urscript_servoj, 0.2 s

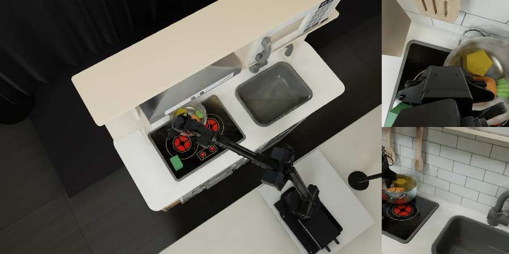R joints 28 34 -36 -7 71 16, 433 215 42, 36 9 -93, 22 -98 -1, 26. Camera 169 348 953, 25 -18 -95, -58 -82 1
servoj([0.4956, 0.5939, -0.6293, -0.1155, 1.2479, 0.2858])
rq_move(124)

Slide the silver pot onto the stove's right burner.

servoj([0.4920, 0.5759, -0.5996, -0.1149, 1.2045, 0.2906])
rq_move(128)
